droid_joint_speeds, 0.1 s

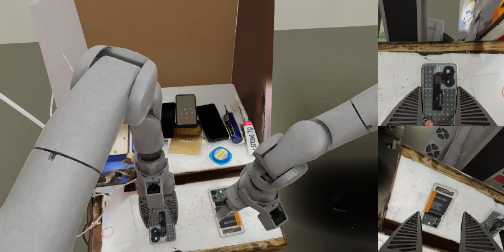R joints 33 -40 -142 -136 -43 11 43, 388 -73 96, 27 16 -95, -51 86 0, 83. L joints -28 -21 -172 -76 -26 -52 0, 401 125 27, -24 -3 -97, -8 100 -1, 69. Camera -64 49 906, 69 -2 -73, -5 -100 -2

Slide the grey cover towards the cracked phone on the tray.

[0.00, 0.00, 0.00, 0.00, 0.00, 0.00, 0.00, 0.30, 0.08, -0.10, 0.12, 0.15, -0.31, -0.10, -0.13, 0.46]
